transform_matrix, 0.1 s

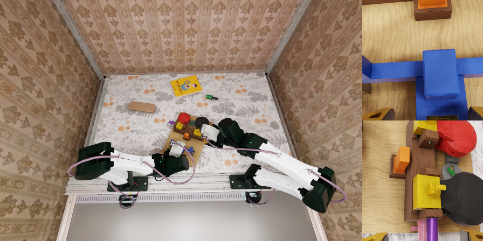R 192 -98 167, 49 54 -68, 87 -35 35, 45. L 142 53 59, 67 -27 -69, -41 -91 -4, 45. Camera -169 16 958, 49 2 -87, -1 -100 -3
right matrix: 0.048 0.872 0.487 0.192 0.766 -0.345 0.542 -0.098 0.641 0.347 -0.685 0.167; gripper: 0.045
left matrix: 0.615 -0.414 0.672 0.142 -0.315 -0.909 -0.271 0.053 0.723 -0.045 -0.689 0.059; gripper: 0.045

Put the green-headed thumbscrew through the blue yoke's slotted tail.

right matrix: 0.008 0.905 0.425 0.207 0.804 -0.258 0.536 -0.105 0.595 0.337 -0.730 0.169
left matrix: 0.595 -0.390 0.703 0.136 -0.249 -0.921 -0.300 0.049 0.764 0.004 -0.645 0.085
